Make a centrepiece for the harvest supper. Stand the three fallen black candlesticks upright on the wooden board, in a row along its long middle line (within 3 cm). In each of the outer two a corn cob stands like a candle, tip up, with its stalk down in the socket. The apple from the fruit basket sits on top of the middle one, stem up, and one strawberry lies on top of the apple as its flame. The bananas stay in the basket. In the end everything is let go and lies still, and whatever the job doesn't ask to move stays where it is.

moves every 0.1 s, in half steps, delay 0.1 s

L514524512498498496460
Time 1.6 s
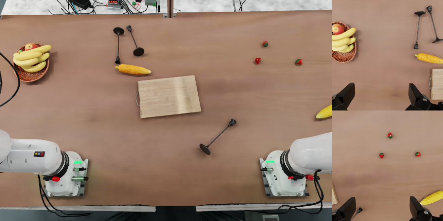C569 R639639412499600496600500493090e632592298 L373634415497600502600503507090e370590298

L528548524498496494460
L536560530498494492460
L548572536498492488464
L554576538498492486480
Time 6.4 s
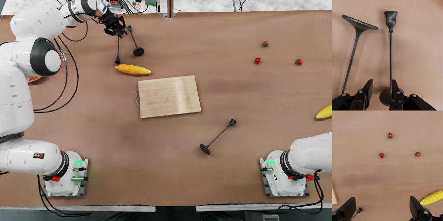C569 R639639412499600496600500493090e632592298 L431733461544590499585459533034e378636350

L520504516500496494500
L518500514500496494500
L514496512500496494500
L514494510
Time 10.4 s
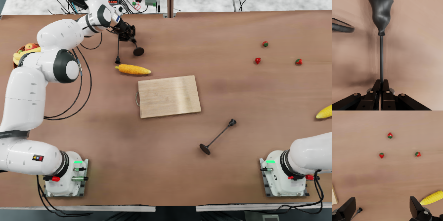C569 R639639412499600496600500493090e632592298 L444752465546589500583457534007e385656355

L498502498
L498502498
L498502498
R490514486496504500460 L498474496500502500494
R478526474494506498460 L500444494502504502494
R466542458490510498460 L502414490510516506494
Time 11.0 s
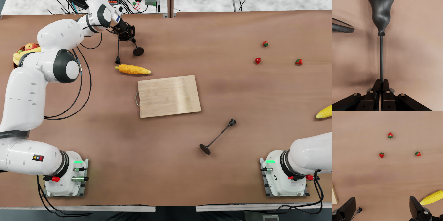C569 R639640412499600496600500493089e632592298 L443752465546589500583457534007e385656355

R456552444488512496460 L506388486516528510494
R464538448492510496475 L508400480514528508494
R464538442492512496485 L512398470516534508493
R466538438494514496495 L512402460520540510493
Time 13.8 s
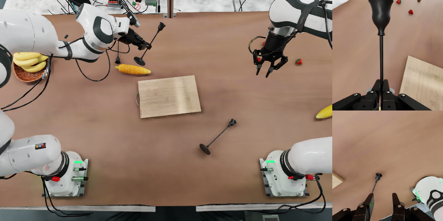C569 R598692362492588454589485457034e627589284 L473706416569572511536480409007e372602323

R448552432492522504500 L541478408516546468494
R448552432492522502500 L545478410514548466494
R448552432492520502500 L547480414510548462494
R446552434490520504500 L551480416508548460494
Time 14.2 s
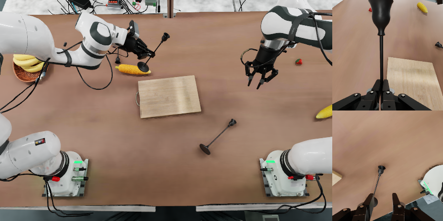C569 R590701352487585449585483450034e626589284 L478705402577564499511485402007e367602323

R446554434490522504500 L553482418504546458494
R446556436490522504500 L555480420502546456494
R448558438490522504500 L557482422500546454494
R446560438490522504500 L558480426498546454494
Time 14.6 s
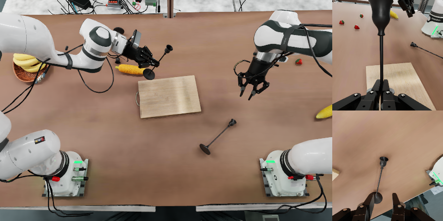C569 R583709343480581445581482444034e626589284 L484707389583552481485488402007e363607329

R446562438488522504500 L556484430498548454494
R446562440488520502500 L556490434496548456494
R446564440488520502500 L554504440494548456494
R446562442488520504500 L552516444492548456494
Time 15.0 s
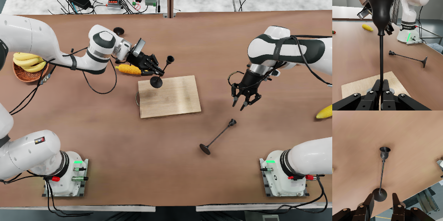C569 R575717334473577442576480439034e624589285 L490709376583538460460490409007e360616337

R460546458490516502500 L542508466494534466494
R464542462492516502500 L536514480492530468494
R466536468492516502500 L526512488492528470494
R466536468494514502500 L520510490492530470494
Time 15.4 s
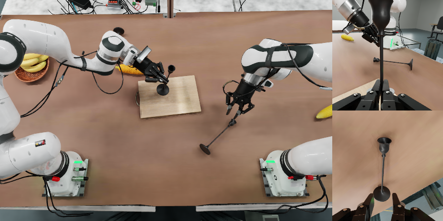C569 R570724327469574440573478435034e623590289 L494714370579527445444493417007e361629346

R474528474496510502500 L518500498494522474494
R476526478496510502500 L516500502494518476494
R478522482496510502500 L512496504496516478494
R480522484498508502500 L508494504496514480494
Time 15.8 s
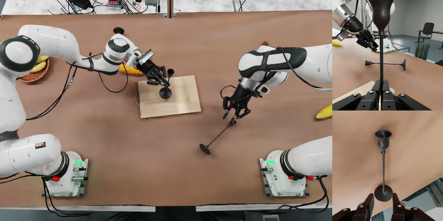C569 R566728323465571439570476432034e622590291 L496720367573519434434494425007e365641352

R482520484498508502500 L508492506496512482494
R482520484498506502500 L508490504496512482494
R482518484498506502500 L508490504496512482494
R484518486500506502500 L508488504498512482494
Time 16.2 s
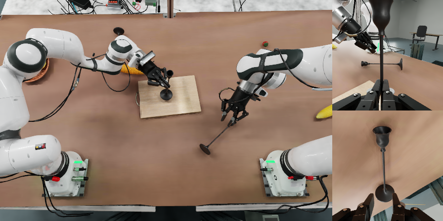C569 R564731321463570439568475431034e621591293 L496724367570515430430495429007e367647354

R484516486 L508488504498510482494
R488514490 L506482504498508484494
R492510492 L506476504498506486494
R494506496 L504472504500504486494
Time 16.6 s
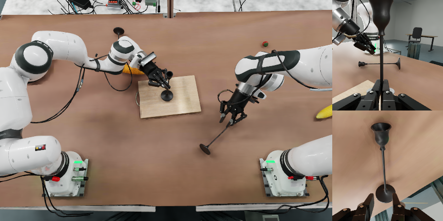C569 R563732319462569439567475430034e621591294 L496726367567513427427495432007e369651355

R494506498 L504468502500504488494
R494506498 L502468502500502488494
R494504498 L502468500500502488494
R496504496 L504472502500502490494
